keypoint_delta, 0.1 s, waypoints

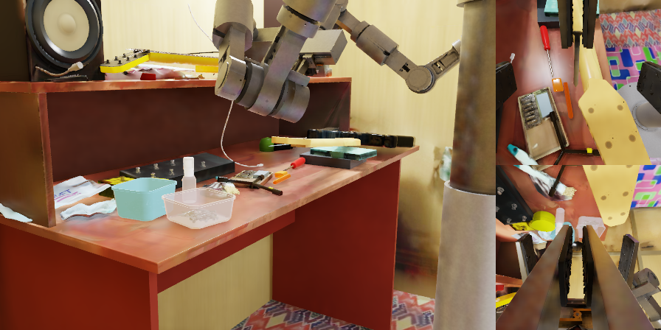R 108 27 1233, -45 71 -54, 77 1 -63, 6. L 83 38 1204, 44 70 56, 78 1 -63, 94. Camera 285, 0 19 98, 100 0 0

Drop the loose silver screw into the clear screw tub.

R500500500505500496495500504 L514512513500500499499501498
